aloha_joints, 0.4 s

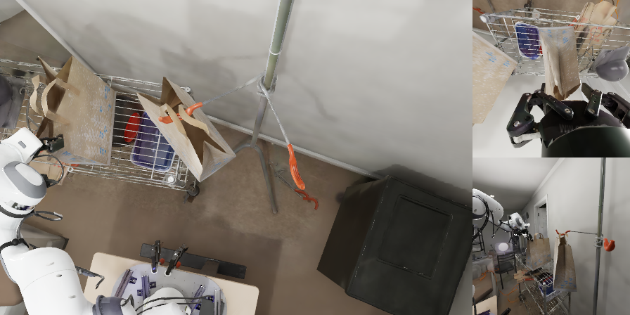R joints 43 5 2 -106 -22 132 50, 520 438 337, 47 7 -88, -13 99 1, 87. Camera 417 -183 1469, 14 3 -99, 21 -98 0
[0.746, 0.084, 0.033, -1.851, -0.391, 2.302, 0.879, 1.00]

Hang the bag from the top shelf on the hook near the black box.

[0.753, 0.083, 0.029, -1.852, -0.391, 2.302, 0.881, 1.00]
